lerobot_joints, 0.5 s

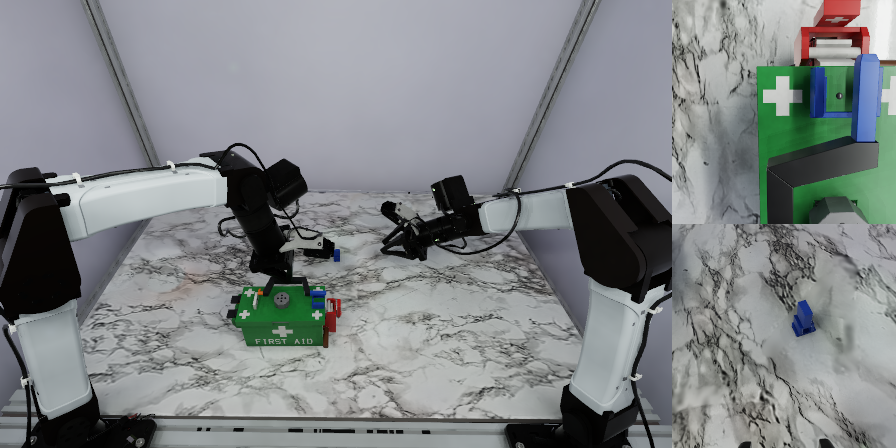R joints 22 111 69 -9 -43 -37, 389 -125 99, 19 81 -56, 97 -24 -3, 27. L joints -46 108 95 -67 11 42, 252 93 143, -1 -26 -97, -100 -2 1, 9. Camera -175 -1 643, 76 0 -65, 1 -100 1
{"right_j1.pos": 21.7, "right_j2.pos": 111.3, "right_j3.pos": 69.2, "right_j4.pos": -9.1, "right_j5.pos": -43.2, "right_j6.pos": -37.4, "right_grip.pos": 29, "left_j1.pos": -45.5, "left_j2.pos": 108.0, "left_j3.pos": 95.1, "left_j4.pos": -67.0, "left_j5.pos": 11.3, "left_j6.pos": 42.2, "left_grip.pos": 10}

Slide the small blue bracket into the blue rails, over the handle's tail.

{"right_j1.pos": 23.1, "right_j2.pos": 132.4, "right_j3.pos": 94.6, "right_j4.pos": -21.4, "right_j5.pos": -53.3, "right_j6.pos": -51.6, "right_grip.pos": 29, "left_j1.pos": -45.5, "left_j2.pos": 108.0, "left_j3.pos": 95.1, "left_j4.pos": -66.9, "left_j5.pos": 11.3, "left_j6.pos": 42.2, "left_grip.pos": 0}
